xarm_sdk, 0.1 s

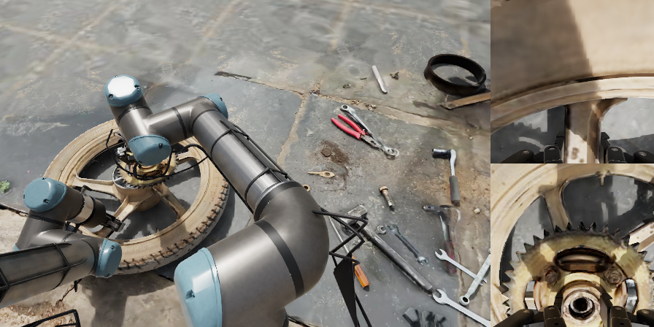R 565 284 197, 17 11 -98, -54 84 0, 41. L 429 370 61, 32 -13 -94, 37 93 0, 36. Camera -29 -69 966, 63 7 -78, 12 -99 0
right.set_servo_cartesian([565.1, 284.4, 197.2, -179.8, 11.8, -147.6])
right.set_gripper_position(398)
left.set_servo_cartesian([428.6, 369.7, 60.6, 179.9, 20.1, 158.2])
left.set_gripper_position(351)

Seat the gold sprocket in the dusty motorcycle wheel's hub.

right.set_servo_cartesian([571.5, 351.9, 193.9, -179.8, 11.4, -143.9])
right.set_gripper_position(2)
left.set_servo_cartesian([428.6, 369.5, 60.5, 179.9, 20.1, 158.3])
left.set_gripper_position(0)
